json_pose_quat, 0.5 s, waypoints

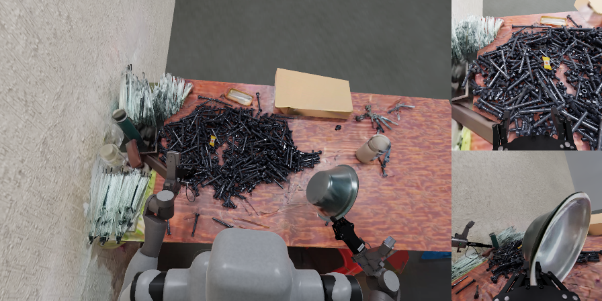R 246 -348 188, 80 58 17, 60 -73 -34, 9. L 469 226 128, 80 -15 -58, -16 -99 3, 70. Camera -3 33 1217, 45 2 -89, 2 -100 -1
{"right": {"position": [0.246, -0.348, 0.188], "rotation": [0.360, -0.638, -0.088, -0.675], "gripper": 0.009}, "left": {"position": [0.469, 0.226, 0.128], "rotation": [0.050, 0.886, -0.065, 0.456], "gripper": 0.070}}

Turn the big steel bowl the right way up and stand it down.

{"right": {"position": [0.247, -0.310, 0.162], "rotation": [0.255, -0.610, -0.367, -0.655], "gripper": 0.000}}
